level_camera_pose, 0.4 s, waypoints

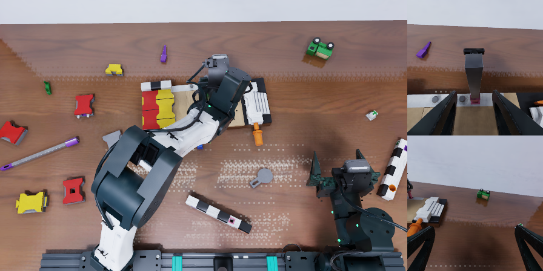R 286 629 188, 2 11 99, 99 -14 0, 91. L 15 702 440, -8 53 85, 100 1 9, 43. Camera 794, -2 93 35, 100 2 0
R571657297502511599599486500091 L504676360492553585600501509043

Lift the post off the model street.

L503675363492551586600501509042
